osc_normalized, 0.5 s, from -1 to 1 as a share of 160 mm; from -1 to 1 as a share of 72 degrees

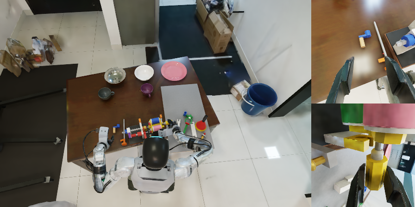R 353 -76 97, 77 40 -50, 49 14 86, 27. L 207 297 150, 79 -6 -62, -7 -100 1, 49. Camera -181 -16 1235, 51 3 -86, 7 -100 0

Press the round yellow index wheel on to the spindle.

[-0.003, 0.002, -0.088, 0.003, -0.003, 0.004, 0.61, 0.000, 0.000, 0.000, 0.000, 0.000, 0.000, -0.25]
